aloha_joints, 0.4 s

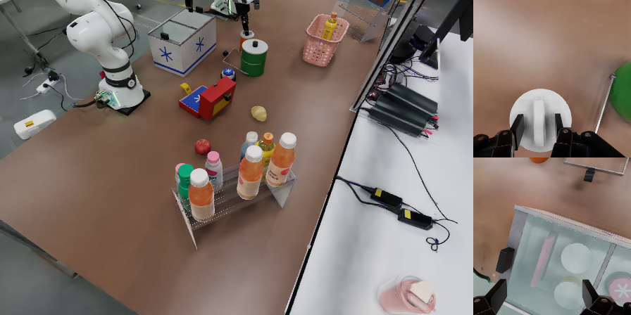R joints -8 -58 75 -131 69 104 19, 44 -3 257, -10 21 -97, 32 -92 -23, 87. L joints -79 3 21 -146 26 147 -107, 276 174 114, 21 14 -97, 48 -88 -2, 40. Camera 867 -1152 877, -24 54 -81, 88 47 5
[-1.384, 0.051, 0.361, -2.553, 0.446, 2.561, -1.868, 0.46, -0.131, -1.005, 1.302, -2.289, 1.200, 1.815, 0.330, 0.99]

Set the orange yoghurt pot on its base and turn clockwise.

[-1.377, 0.040, 0.367, -2.563, 0.450, 2.578, -1.866, 0.46, 0.074, -0.935, 1.061, -2.632, 1.302, 1.869, -0.260, 1.00]
